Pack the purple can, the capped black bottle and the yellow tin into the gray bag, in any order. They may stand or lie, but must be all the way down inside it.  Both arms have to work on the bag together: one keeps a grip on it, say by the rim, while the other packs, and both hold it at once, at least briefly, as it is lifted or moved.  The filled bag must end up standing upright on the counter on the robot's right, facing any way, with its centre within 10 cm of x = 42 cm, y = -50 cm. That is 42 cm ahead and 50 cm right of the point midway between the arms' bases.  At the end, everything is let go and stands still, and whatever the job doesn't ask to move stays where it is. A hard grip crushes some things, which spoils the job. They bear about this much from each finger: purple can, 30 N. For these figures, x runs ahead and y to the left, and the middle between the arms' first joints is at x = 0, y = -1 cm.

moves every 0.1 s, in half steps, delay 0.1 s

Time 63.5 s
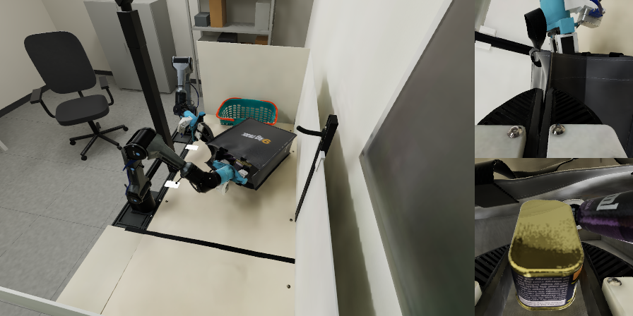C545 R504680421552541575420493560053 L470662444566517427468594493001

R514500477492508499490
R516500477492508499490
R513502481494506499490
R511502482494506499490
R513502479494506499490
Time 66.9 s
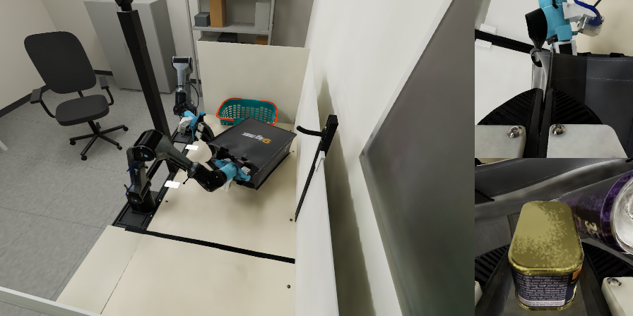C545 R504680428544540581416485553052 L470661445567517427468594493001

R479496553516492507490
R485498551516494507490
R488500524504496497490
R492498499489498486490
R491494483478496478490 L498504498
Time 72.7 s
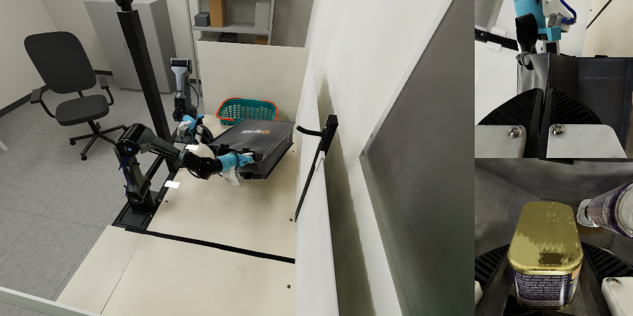C545 R512663423564536568424547546052 L470663444568508428474596487001

R500496502
hold
hold
hold
hold
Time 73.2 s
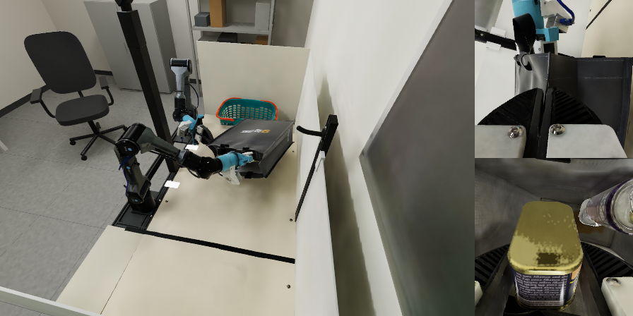C545 R512663423563536569424547546052 L469663444568508427474596487001

hold
R491508518504492499490
R482514536506482499490
R474520547508474497490
R471524552508472497490
R475522541506476497490 L502496502
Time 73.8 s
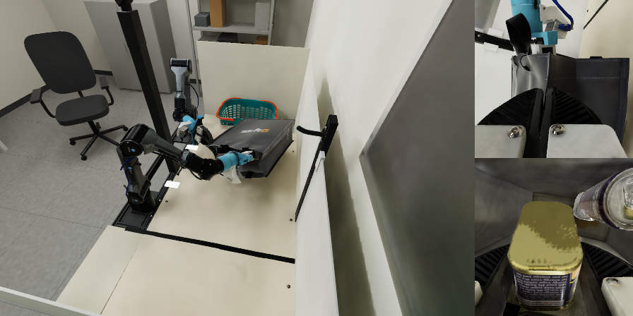C545 R511663427559532575422546542052 L469664443568510427474596489001

R471524534500480500490 L504494501
R470526526494482503490 L504492499
R469526522492482503490 L502492500
R471526519491482504490 L502492500
R473526517492484503490 L504492499
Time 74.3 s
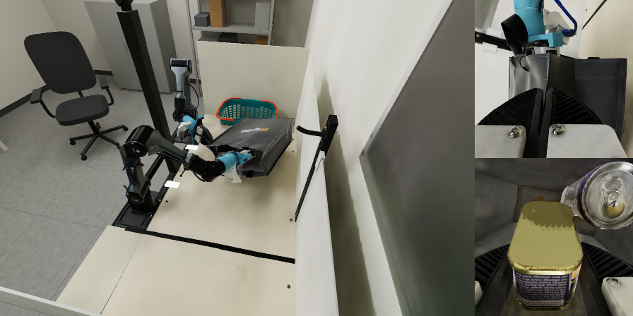C545 R508665431551531580418546535052 L469664444568510427474596489001

R473526517491486506490 L504492499
R473528517491484506490 L502492500
R473528517491484506490 L500494500
R478524514492488503490 L500494500
R481520509494492503490 L500494500
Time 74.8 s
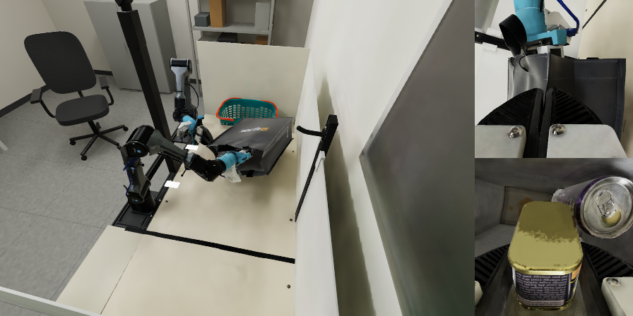C545 R505667433546535582415545528052 L469665444568510427474596489001

R485516509496494503490 L502494500
R487516506496494503490 L502494500
R487516506496494503490 L500494500
R487516506496494503490 L500496500
R489514506 L500496500
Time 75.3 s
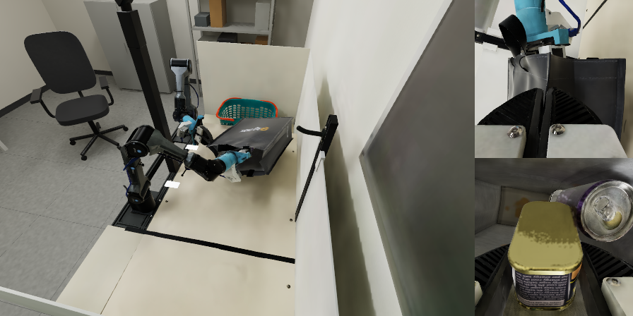C545 R504668434544536582415545526052 L469664444568510427474596489001

R492512503 L500496500
R494510501
R498508500
R500506498
R501504496
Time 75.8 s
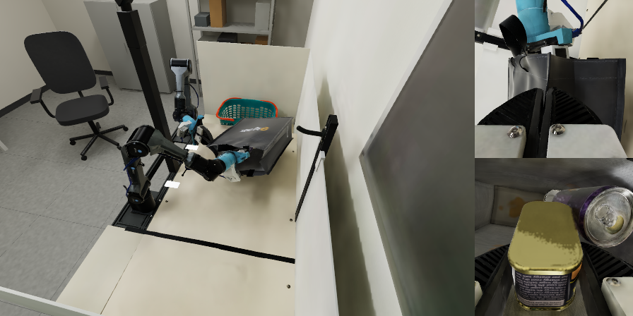C545 R503669435542536583414545524052 L469664444568510427474596489001

R503504495
R503502495
R503502495
R514488489500508498490
R525474481499516496490
R534462476499522494490
R542448472499526492490
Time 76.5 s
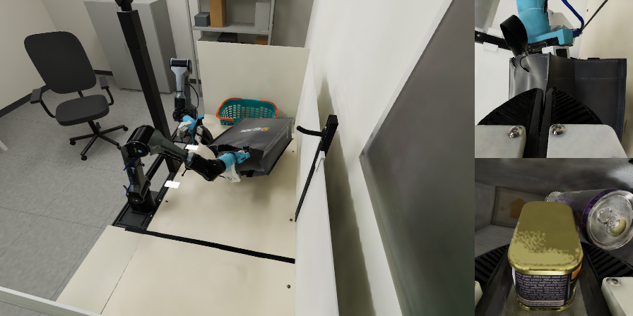C545 R504669434544537582414545525052 L469664443568510427474596489001

R546436472501528492490
R549430469500530490490
R546430472502528489490
R540432475502524487490
R528444485502516489490
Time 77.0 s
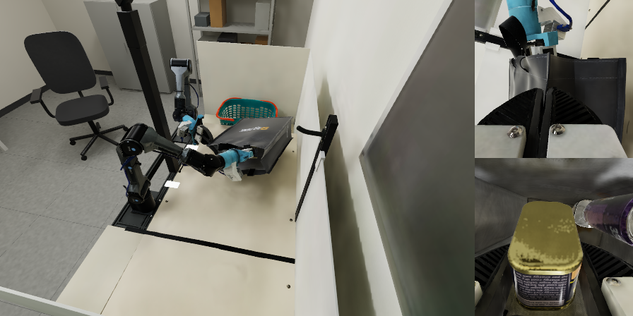C545 R512662428558538572421548539052 L469663444568509427475596488001

R519456493503510491490 L500504500
R512464498503506493490 L500504500
R510466498503504493490 L498504500
R510466498503504493490 L498504498
R510466498503504493490 L498504498
